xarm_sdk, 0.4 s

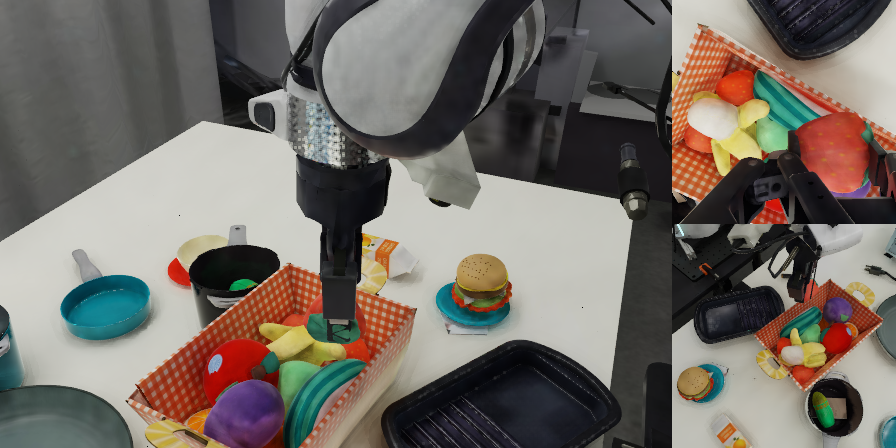R 485 -56 174, 0 2 -100, -37 93 2, 46. Camera 298 379 556, 35 -78 -52, -91 -40 0
arm.set_servo_cartesian([485.4, -56.0, 174.1, 179.0, 0.4, -158.0])
arm.set_gripper_position(447)

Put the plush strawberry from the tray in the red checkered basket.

arm.set_servo_cartesian([553.6, -25.2, 169.3, 179.6, -0.4, -156.3])
arm.set_gripper_position(61)
